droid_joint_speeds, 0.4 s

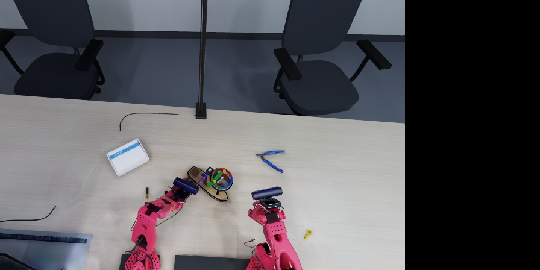R joints -15 -54 50 66 138, 154 -149 90, 45 10 -89, 78 -52 34, 15. L joints 24 25 37 -28 86, 274 74 10, 75 -32 -58, -45 -89 -10, 15. Camera -105 24 878, 57 0 -82, 4 -100 3

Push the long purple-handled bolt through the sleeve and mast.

[0.00, 0.00, 0.00, 0.00, 0.00, 0.87, 0.02, 0.20, -0.48, 0.32, -0.02, 0.88]
